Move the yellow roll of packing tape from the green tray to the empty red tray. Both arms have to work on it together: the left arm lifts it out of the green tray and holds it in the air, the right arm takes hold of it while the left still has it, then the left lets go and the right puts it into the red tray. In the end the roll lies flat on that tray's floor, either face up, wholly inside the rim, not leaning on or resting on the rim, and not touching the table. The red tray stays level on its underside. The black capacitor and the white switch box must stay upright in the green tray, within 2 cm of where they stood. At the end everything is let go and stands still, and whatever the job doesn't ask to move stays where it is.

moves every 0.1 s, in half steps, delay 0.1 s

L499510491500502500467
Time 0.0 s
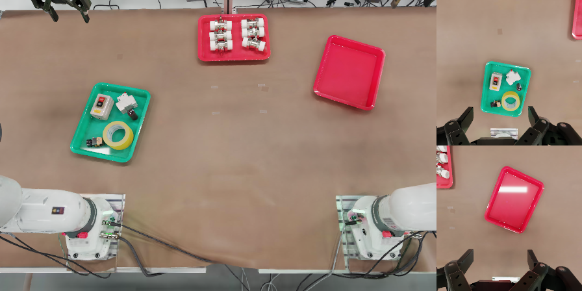C573 R630651397502600492600498502084e636594284 L386658397496599486600503499083e377595287

L496518483500502500467
L493546459502508499469
L487570437503512498484
L482596407508520497500
L477610381509526496500
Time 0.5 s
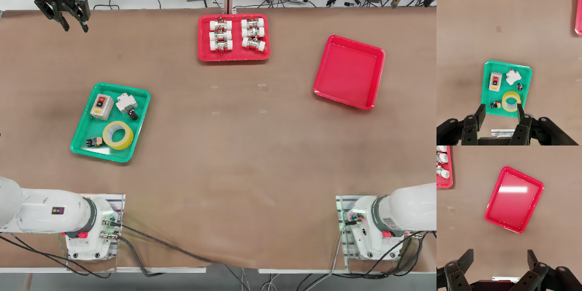C573 R630651397502600492600498502084e636594284 L386665394496599486600503496050e377594284

L475620366511530495500
L473624360513532494500
L473628364513534494500
L477630369513534491500
L479632377513534491500
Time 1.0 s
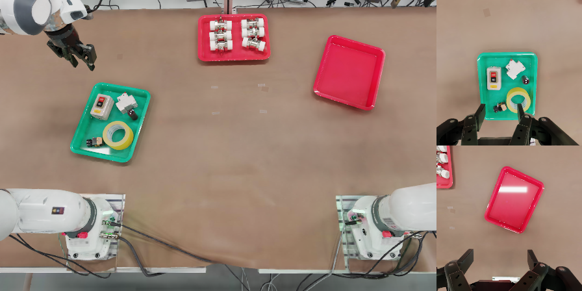C573 R630651397502600492600498502084e636594284 L381692374496599491597502475050e376591266

L482632385513534491500
L488634393513532491500
L491636403513532491500
L496638414512528492500
L500638426509526492500
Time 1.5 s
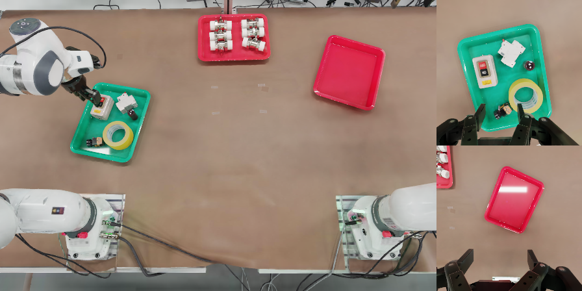C573 R630651397502600492600498502084e636594284 L377717358497600496591501459050e375591257

L503624446507518493500
L503612465506510494500
L506586484502504496500
L507564496
L507536503
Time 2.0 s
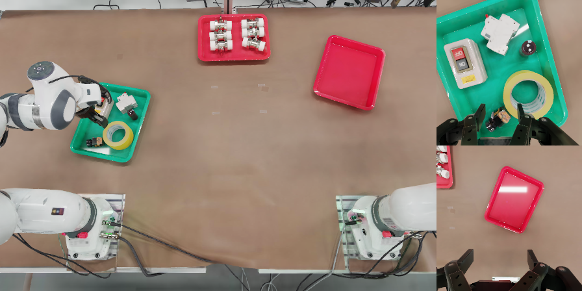C573 R630651397502600492600498502084e636594284 L376738349498600500587501451050e374591263

L506518506
L507504507
L507498507
L508496509
L507496507
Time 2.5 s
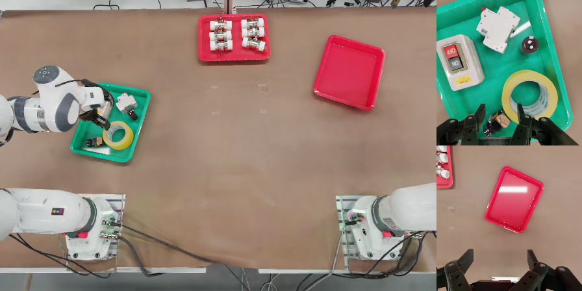C573 R630651397502600492600498502084e636594284 L377742348498600499587501451050e375591268

L506496506
L502498503
hold
hold
hold
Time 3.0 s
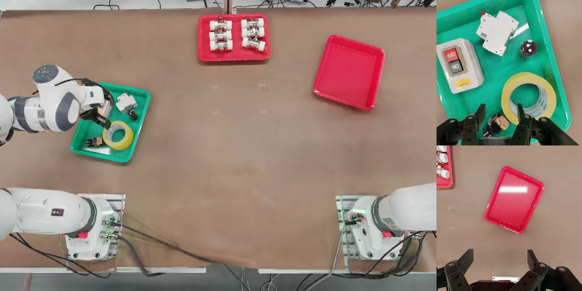C573 R630651397502600492600498502084e636594284 L377741349500600500587500451050e374591268

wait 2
L503516498
L506530494
L506562491
L506590487
L506596487
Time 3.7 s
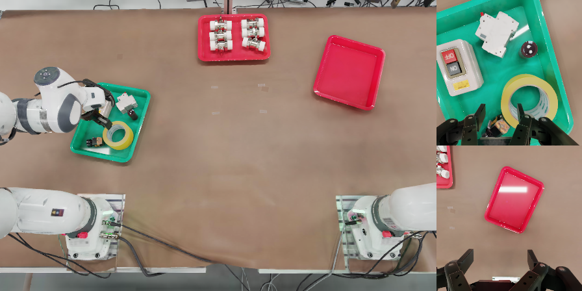C573 R630651397502600492600498502084e636594284 L378744350500600502587501451050e375591272

L502590489
L502562492
L503536498
L504514502
L505502504
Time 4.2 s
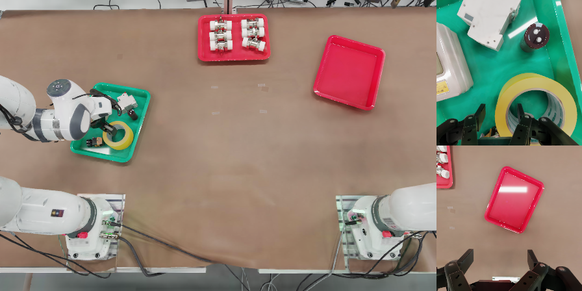C573 R630651397502600492600498502084e636594284 L378757348499600500587501451050e376595286

L506498501
L506500498
L506500498499502498460
L506500498499502498460
L503500498499502498460
